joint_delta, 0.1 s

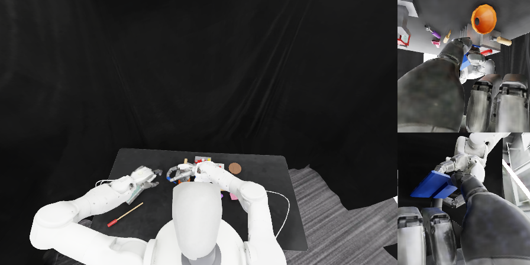R joints 77 -11 -9 53 -27 29 16, 430 156 180, -61 79 7, -63 -54 56, 28, tips -34 -76 201, -33 -112 199, -19 -75 100, -1 -79 94, 18 -86 82. L joints 139 -68 -75 109 -89 -32 9, 431 225 178, 26 -44 -86, 90 -22 39, 36, tips -46 73 199, -45 119 198, -27 76 99, -7 78 93, 13 87 85. Camera -89 -5 1209, 64 0 -77, 1 -100 0

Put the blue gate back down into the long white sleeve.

R500500500500500500500487t500500500i500499500 L495521523499460454566497t501501500i501499500
